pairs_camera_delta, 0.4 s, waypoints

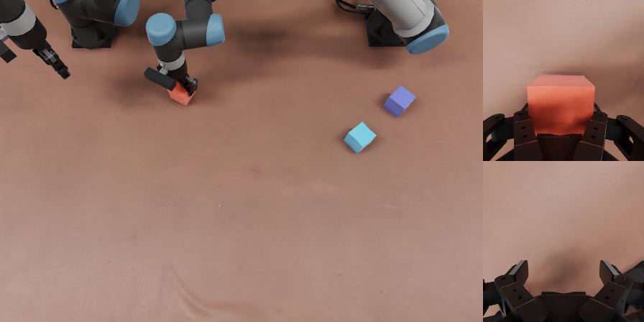R -481 -249 911, 2 34 94, -72 -65 24, 85. L -195 -238 1153, 3 34 94, -87 -46 19, 51. Camera 1047, -2 -33 -94

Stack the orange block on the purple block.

R: position x=+0 y=+0 z=+0 grip=-1 | L: position x=-3 y=-10 z=-29 rotation rx=-0.1 ry=-0.4 rz=+0.1 grip=-40
